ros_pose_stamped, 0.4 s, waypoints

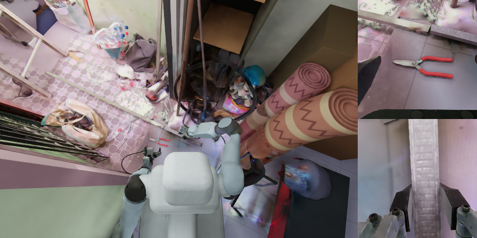R 419 -24 91, 12 25 -96, 91 -42 1, 32. L 288 216 280, 78 -11 -61, -12 -99 2, 101. Camera 13 31 1643, 35 -1 -94, -1 -100 1
right_pose: {position: {x: 0.4186, y: -0.0238, z: 0.0906}, orientation: {x: -0.835, y: -0.531, z: -0.120, w: 0.072}}
right_gripper: {position: 0.0316}
left_pose: {position: {x: 0.2876, y: 0.2162, z: 0.2801}, orientation: {x: 0.896, y: -0.051, z: 0.440, w: 0.037}}
left_gripper: {position: 0.1014}

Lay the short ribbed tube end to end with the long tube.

right_pose: {position: {x: 0.4171, y: -0.0250, z: 0.0760}, orientation: {x: -0.836, y: -0.530, z: -0.119, w: 0.072}}
right_gripper: {position: 0.0592}
